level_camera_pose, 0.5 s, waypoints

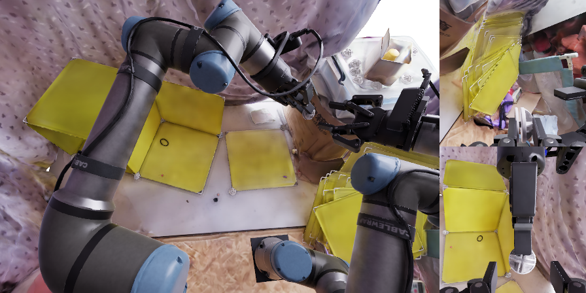R 291 442 296, -66 51 55, 50 -26 83, 57. L 250 462 329, 78 55 -30, 39 -79 -47, 19. Camera 1098, 5 91 42, 100 -5 0
R573611324434551555550474583057 L562615332578555470539421453019

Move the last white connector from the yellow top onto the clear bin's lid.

R567616330434551555550474583057 L562615332578555470538421453000
